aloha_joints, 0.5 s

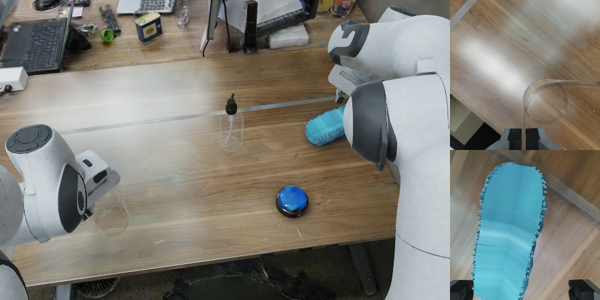R joints -1 41 -20 -92 24 117 72, 626 -429 117, -14 19 -97, -85 -52 2, 77. L joints 16 -5 -13 -158 -2 153 11, 394 280 147, 1 0 -100, 64 -77 1, 3. Camera 5 27 880, 57 -9 -82, -15 -99 0
[0.288, -0.088, -0.229, -2.751, -0.039, 2.678, 0.197, 0.04, -0.026, 0.714, -0.350, -1.606, 0.418, 2.048, 1.258, 0.99]

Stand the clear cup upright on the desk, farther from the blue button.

[0.373, -0.006, -0.144, -2.663, -0.007, 2.655, 0.241, 0.00, 0.057, 0.579, -0.318, -1.806, 0.302, 2.022, 1.097, 0.99]
